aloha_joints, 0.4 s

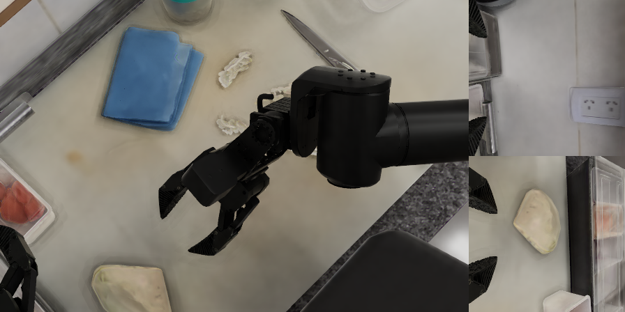R joints -9 -36 40 -127 3 46 51, 309 18 59, 6 71 -70, 100 -7 2, 58. L joints 20 9 6 -139 9 38 -5, 487 232 195, 96 -13 -24, -13 -99 -1, 95. Camera 170 41 1065, 16 -15 -98, -69 -72 0
[0.355, 0.154, 0.101, -2.421, 0.154, 0.658, -0.093, 1.00, -0.163, -0.631, 0.704, -2.218, 0.054, 0.805, 0.886, 0.62]

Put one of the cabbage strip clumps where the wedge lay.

[0.355, 0.154, 0.101, -2.421, 0.154, 0.658, -0.093, 1.00, 0.275, -0.637, 0.250, -2.403, -0.027, 0.915, 0.673, 0.51]
